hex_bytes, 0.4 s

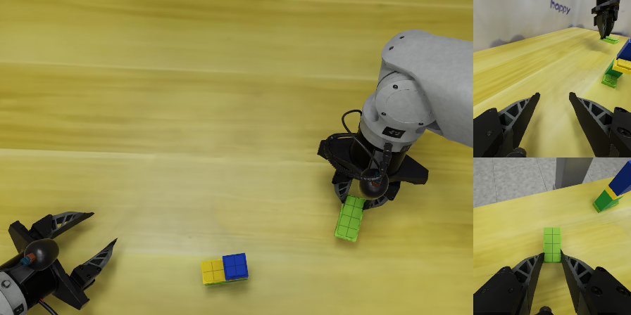R 171 1023 163, -13 89 -44, -96 0 28, 31. L -200 1027 128, 59 57 58, 70 0 -71, 57. Camera 1078, 0 98 22, 100 0 0

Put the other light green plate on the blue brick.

8FE9267847247EC9ADC608008008008008008004CB
